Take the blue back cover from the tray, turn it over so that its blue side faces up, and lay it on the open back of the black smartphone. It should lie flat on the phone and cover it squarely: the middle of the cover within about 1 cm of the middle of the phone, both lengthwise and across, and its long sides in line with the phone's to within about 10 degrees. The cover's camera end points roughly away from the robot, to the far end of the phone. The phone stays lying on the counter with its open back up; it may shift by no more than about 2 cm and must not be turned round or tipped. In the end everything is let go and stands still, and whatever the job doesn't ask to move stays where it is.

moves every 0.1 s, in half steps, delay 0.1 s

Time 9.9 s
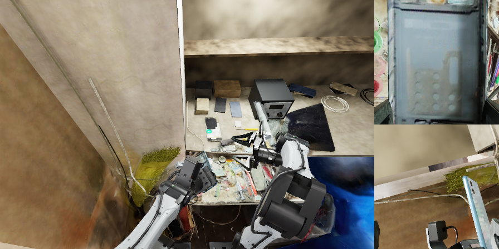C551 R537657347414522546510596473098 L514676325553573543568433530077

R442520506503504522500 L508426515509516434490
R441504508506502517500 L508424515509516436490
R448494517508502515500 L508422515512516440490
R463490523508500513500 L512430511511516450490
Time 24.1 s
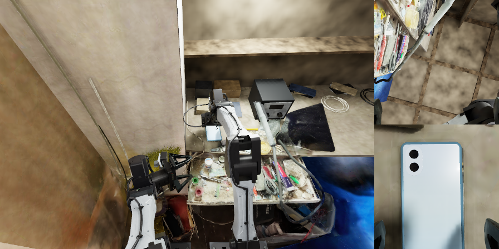C551 R529684404498589546600499505088 L499656328590513541501404528097

R499468492
R499472494
R498468498506500501500
R498466498506500501500
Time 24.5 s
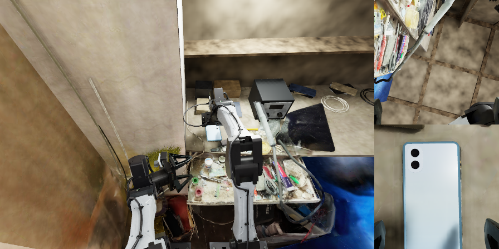C551 R529684403498589545600499505088 L499656328590513541501404528097

R498468500506500501500
R498470500506500501500
R498480502
R498494502
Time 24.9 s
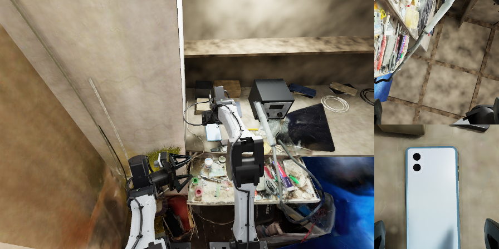C551 R529679403498588548600500505088 L499656328590513541501404528097

R498504502
R498506502
R498506502
R498506502
R498506502
R498506502
R498506502
R500506502
R500506502
R500506502
R500506502
R500506502
R500504502
R500506500
R500504500
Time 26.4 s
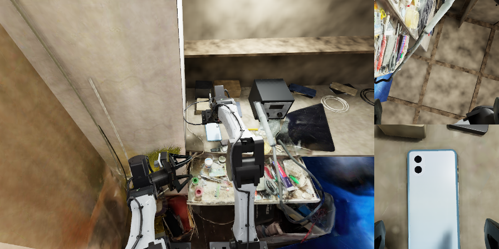C551 R529679403498588548600500505088 L499656328590513541501404528097

hold
hold
hold
hold
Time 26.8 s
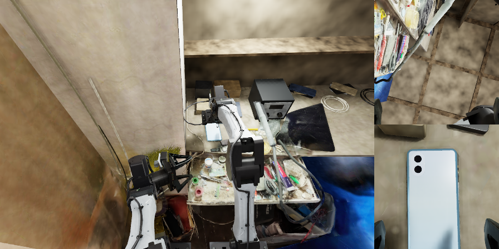C551 R529679403498588548600500505088 L499656328590513541501404528097

done
